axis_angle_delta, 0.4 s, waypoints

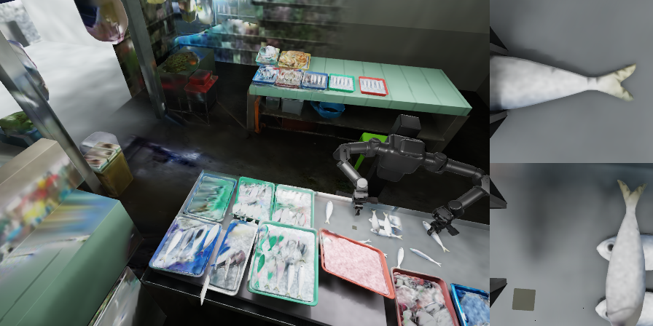R 383 -209 96, -3 15 -99, 98 20 0, 70. L 304 382 12, 13 9 -99, 55 -83 0, 56. Camera 1717 -632 1717, -66 -26 -71, -37 93 0

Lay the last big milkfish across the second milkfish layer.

right position: -0.2 -6.7 0.3; rotation: 0.00 0.01 -1.00 34.9; gripper: 7.0
left position: 0.3 -1.0 4.3; gripper: 5.2
